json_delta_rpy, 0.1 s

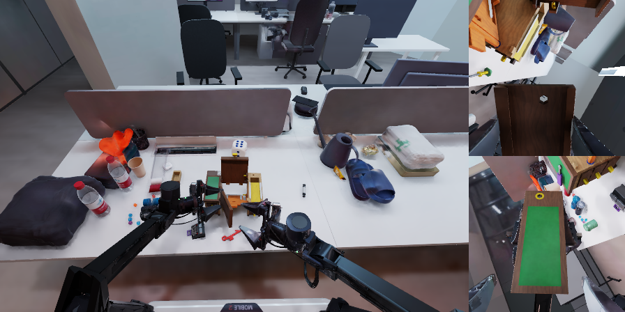R 247 -11 268, 54 81 -23, -45 5 -89, 82. L 344 70 222, 35 -91 -23, 46 -5 89, 66. Camera -57 29 865, 69 -2 -72, -2 -100 1

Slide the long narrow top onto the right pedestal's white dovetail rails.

{"right": {"grip": 0.94}, "left": {"grip": 0.57}}
